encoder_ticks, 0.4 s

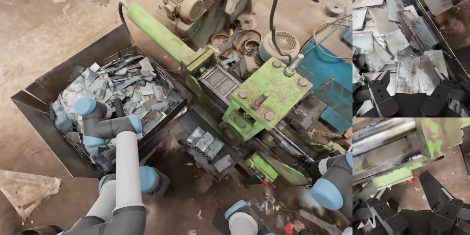R joints -204 -116 117 -90 -90 17, 328 -303 304, -3 0 -100, -65 -76 2, 85. L joints -141 -115 133 -116 -106 85, 210 560 222, 28 -13 -95, -72 -69 -11, 73. Camera 22 142 1153, 32 17 -93, 46 -89 -1
-268,727,3379,1027,1020,2246,85,446,736,3561,732,842,3016,73

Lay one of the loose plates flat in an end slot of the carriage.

-268,727,3379,1027,1020,2246,85,570,817,3548,697,797,3152,73
